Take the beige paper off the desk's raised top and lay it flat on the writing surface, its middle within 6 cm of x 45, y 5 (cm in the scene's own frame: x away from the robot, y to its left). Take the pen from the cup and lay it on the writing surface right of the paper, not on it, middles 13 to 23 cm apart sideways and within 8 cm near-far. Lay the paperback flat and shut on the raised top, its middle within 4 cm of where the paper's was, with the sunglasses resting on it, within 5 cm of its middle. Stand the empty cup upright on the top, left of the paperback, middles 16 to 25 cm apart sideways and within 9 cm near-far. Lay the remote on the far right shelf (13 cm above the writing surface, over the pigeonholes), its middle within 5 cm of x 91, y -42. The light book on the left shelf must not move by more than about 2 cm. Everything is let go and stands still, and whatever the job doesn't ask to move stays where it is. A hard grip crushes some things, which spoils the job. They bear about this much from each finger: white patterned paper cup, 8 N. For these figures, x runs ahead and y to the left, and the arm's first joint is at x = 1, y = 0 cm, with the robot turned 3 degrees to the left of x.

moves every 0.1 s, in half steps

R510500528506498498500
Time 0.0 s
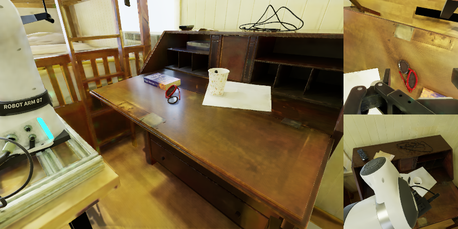C530 R471489415508594465416524548088e381415355

R520500559514498497500
R529500585519496495500
R523500573516498496500
R525500578516498496500
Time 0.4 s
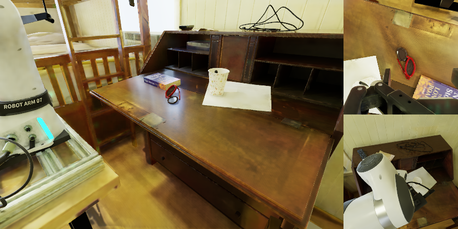C530 R474489424511595472415523547088e383415357

R528502586520498497500
R532500597524498495500
R523500575518500497500
R524500576518500497500
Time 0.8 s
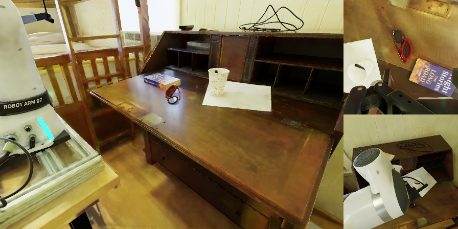C530 R478489435513597481414521547088e387414360

R527500584518500497500
R532498597522498496500
R524500576516498498500
R527500579518498497500
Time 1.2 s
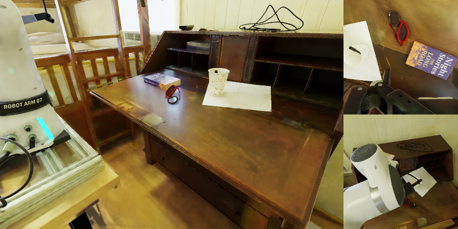C530 R481489446516598490414519548088e390414364

R529500585520498497500
R532498597524498495500
R523500575518500497500
R524500576518500497500
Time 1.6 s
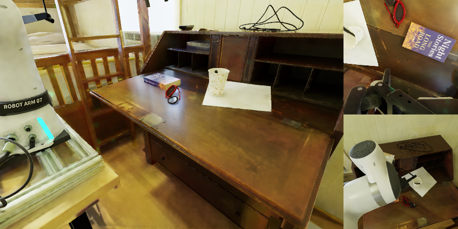C530 R485490457518598499414516548088e394414367

R527500584518498497500
R532500597522498496500
R524502576516498498500
R527504578518498497500
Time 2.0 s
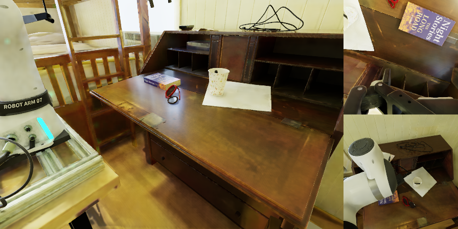C530 R489490467520598508413514548088e397415371

R529504585520498497500
R532502597522496496500
R523502575516498496500
R525504578516496498500
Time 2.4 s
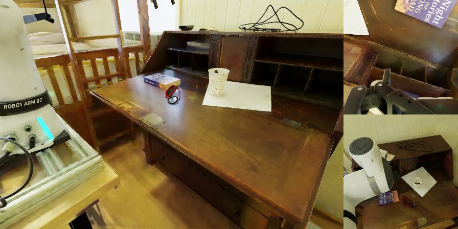C530 R493490478522596517413512548088e401416376

R529506583520496497500
R534506596524496495500
R525506574518496496500
R527508578516494496500
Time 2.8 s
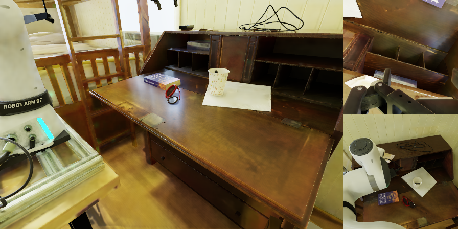C530 R496491489525594525413510548088e405417381

R529508583518494497500
R534506596522492496500
R526506576516494496500
R529510577518494496500
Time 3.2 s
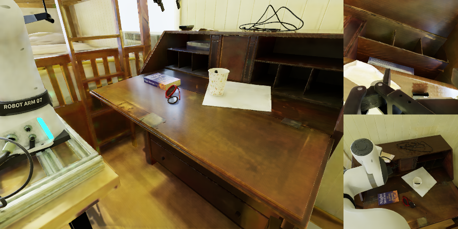C530 R500493500526590534412508547088e409419386

R529510583519494495500
R533510594521492494500
R527510573516494496500
R529512579518494496500
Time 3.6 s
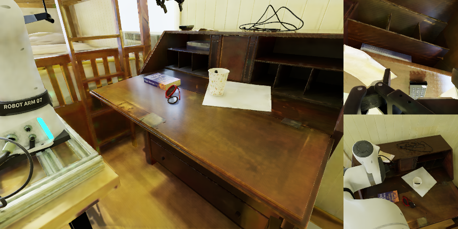C530 R504494511527587542412506546088e413423391

R531512584519494495500
R535512596521492494500
R528510575516494496500
R531512578518494496500
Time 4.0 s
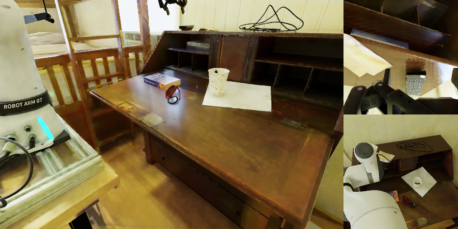C530 R507496522528582549411503545088e418427397

R533512584519494495500
R535510589521492494500
R532510574517494494500
R531510565515494494500
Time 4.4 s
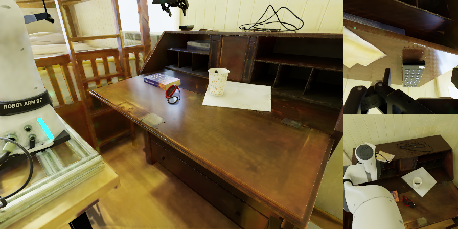C530 R510498532529577557410502544088e422432403

R530508557515496494500
R528504552514496497500
R526502546512496498500
R523502538509496497500
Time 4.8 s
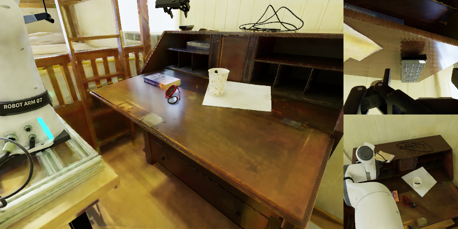C530 R512500539529574561410501543088e426436407

R521500533509496497500
R519500529509496497500
R516500526508496497500
R517502523508496497500
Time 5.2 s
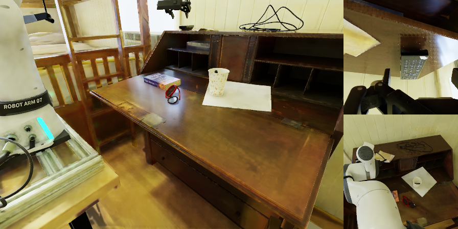C530 R514500543530572563409500542088e428439409

R515502522508496497500
R513500517508498497500
R510500511
R509498507
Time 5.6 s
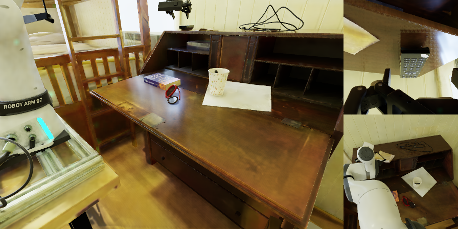C530 R515501545530570565409500542088e429441410

R508498504
R508498504
R505498502
R504500500
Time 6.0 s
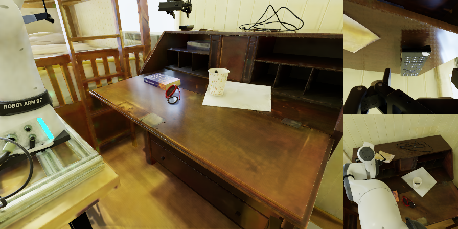C530 R516500545530569566409500542088e429441410

hold
hold
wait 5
R508524516
R514548533
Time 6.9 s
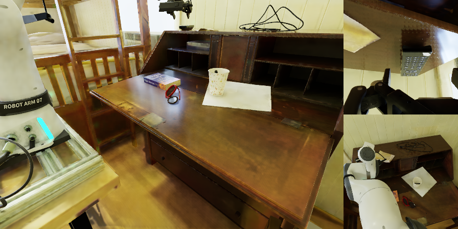C530 R516501546530569566409500541088e430442411

R516552537
R518556542
R517552547
R515536539
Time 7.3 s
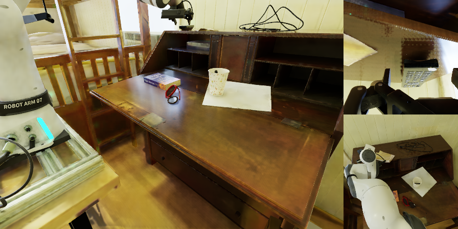C530 R518510550529569566409498541088e433449415

R512524532
R508510523
R505502513
R501498508
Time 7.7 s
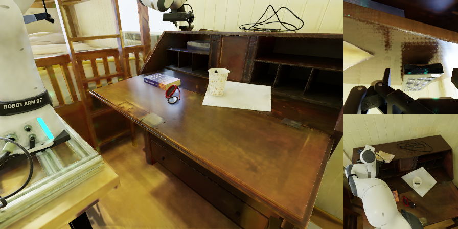C530 R519512553529569567409498541088e434453417

R500498506
R500500504497500497460
R499502503495500498460
R499504503495500498460
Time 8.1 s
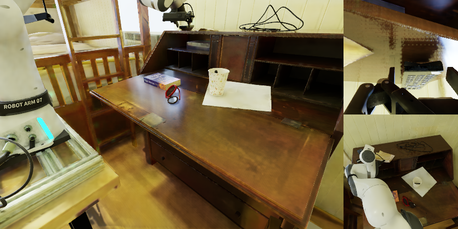C530 R520511553529568567409499541071e434453418

R498504501496500500460
R499504498498502501460
R499502498499502503460
R500502496499502503460
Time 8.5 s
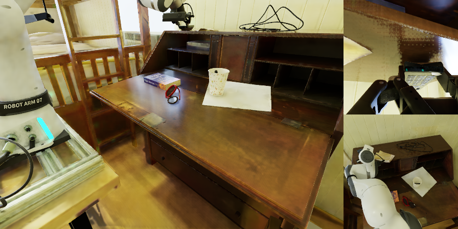C530 R519512554530569566409500541052e434453418

R500502496499500503460
R500502496499500503460
R500502496
R500502496
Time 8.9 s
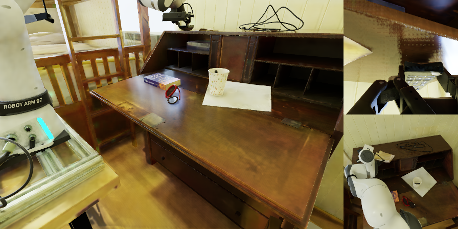C530 R519512554530569566409500541052e434453418

R500502496
R500502496
R498496494
R497490492
R494476489
R491460486
R487440481
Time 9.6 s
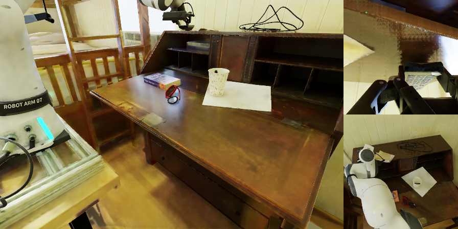C530 R520511553529570565409500541052e434453418

R481422477
R482432479
R482450481
R484472485
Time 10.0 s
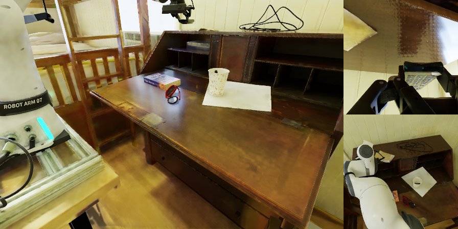C530 R519503552529569566409499541052e433449416

R484486487
R488494490
R491496493
R494498496
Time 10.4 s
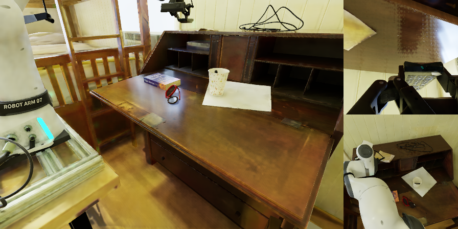C530 R517502550529570565409500541052e431447415

hold
hold
R504498505
R504498505
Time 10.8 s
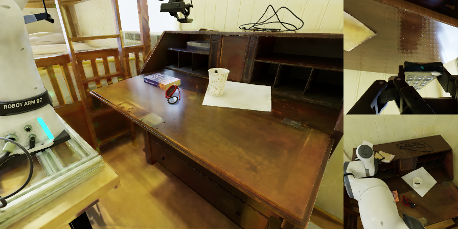C530 R517502550529570565409500541052e431446414

R502498506
R502498506
R502500506
R501500504
R501502504
R503502503
R503502503
R503502503
R501502504
R501502504
R501502504
R501500504
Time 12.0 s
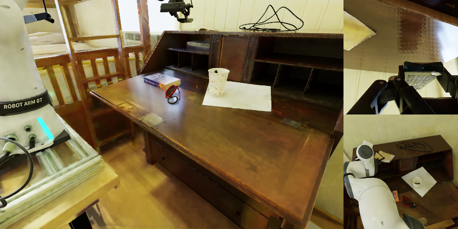C530 R517501550529570566409500541052e431446414

R501500504
R501498504
R501498504
R501498504
R505498473499502498490
R506498442499506498490
R506500412500508500490
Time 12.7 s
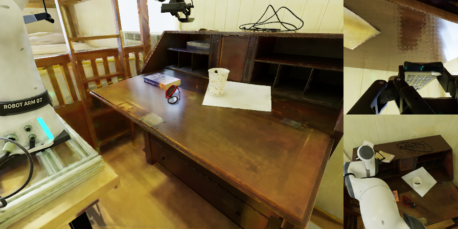C530 R519501549531568566410500543052e431446413

R497502412496506501490
R487498396496506501490
R480494388494506502490
R478496378494506502490
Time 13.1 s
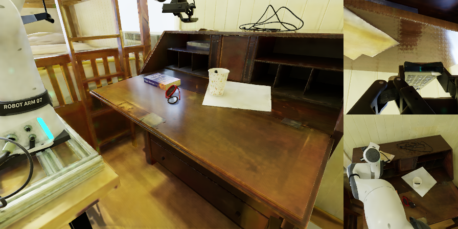C530 R522501538534568565412499547052e431440408

R475498392494504500490
R477500387494504500490
R476500383496506500490
R478500376496506500490
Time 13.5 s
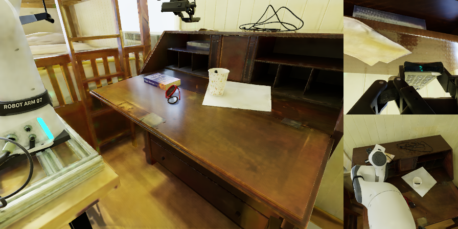C530 R523501526536568564413499550052e428433401

R477500391496504500490
R478500389494504500490
R479498386494506500490
R481498379496508500490
